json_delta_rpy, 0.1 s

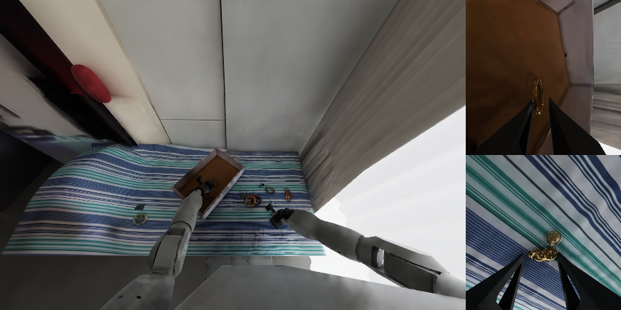R 357 -233 13, 8 10 -99, 65 -76 -2, 56. L 614 210 46, 68 -44 -59, 27 -60 76, 27. Base. Camera 159 58 1041, 59 0 -81, 0 -100 0

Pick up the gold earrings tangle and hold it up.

{"right": {"position": {"x": -1.6, "y": 0.8, "z": 0.0}, "rotation": {"roll": 0.2, "pitch": 0.3, "yaw": 0.0}, "grip": 0.50}, "left": {"position": {"x": -0.4, "y": -0.2, "z": -0.4}, "rotation": {"roll": 0.0, "pitch": 0.1, "yaw": -0.1}, "grip": 0.31}}
